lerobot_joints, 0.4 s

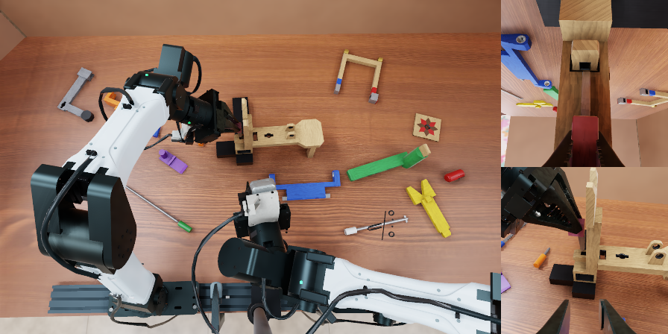R joints 76 77 40 -5 59 38, 217 20 188, 92 16 -35, 17 -99 0, 21. L joints -12 108 82 -50 42 -110, 370 63 146, 5 -69 -72, 100 6 1, 13. Camera 62 30 787, 31 0 -95, -1 -100 0
{"right_j1.pos": 76.2, "right_j2.pos": 77.4, "right_j3.pos": 40.2, "right_j4.pos": -5.0, "right_j5.pos": 58.8, "right_j6.pos": 37.8, "right_grip.pos": 22, "left_j1.pos": -11.8, "left_j2.pos": 108.1, "left_j3.pos": 82.3, "left_j4.pos": -50.0, "left_j5.pos": 42.0, "left_j6.pos": -109.6, "left_grip.pos": 14}

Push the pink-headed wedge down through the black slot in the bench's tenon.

{"right_j1.pos": 76.2, "right_j2.pos": 77.4, "right_j3.pos": 40.2, "right_j4.pos": -5.0, "right_j5.pos": 58.8, "right_j6.pos": 37.8, "right_grip.pos": 23, "left_j1.pos": -12.3, "left_j2.pos": 108.2, "left_j3.pos": 81.9, "left_j4.pos": -49.2, "left_j5.pos": 41.8, "left_j6.pos": -110.4, "left_grip.pos": 0}
